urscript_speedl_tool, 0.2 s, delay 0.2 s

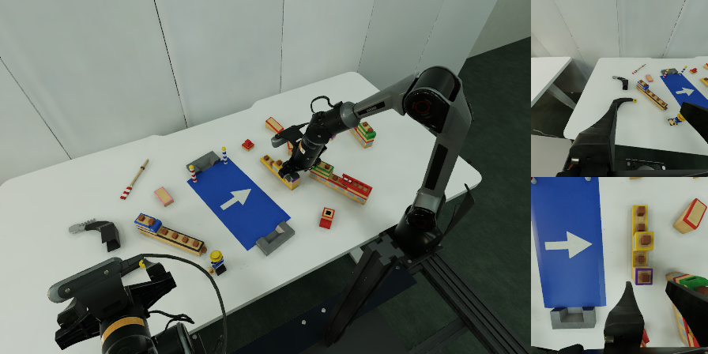R 93 726 610, -16 97 20, 78 0 63, 57. L -246 516 198, -49 51 71, 84 4 55, 100. Camera 804, 0 78 63, 100 0 0

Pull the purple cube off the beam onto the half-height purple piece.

speedl(in_tool([-0.002, -0.005, 0.057, 0.00, 0.00, 0.00]), a=5) # right
rq_move(107) # right
speedl(in_tool([0.000, 0.000, 0.000, 0.00, 0.00, 0.00]), a=5) # left
rq_move(0) # left
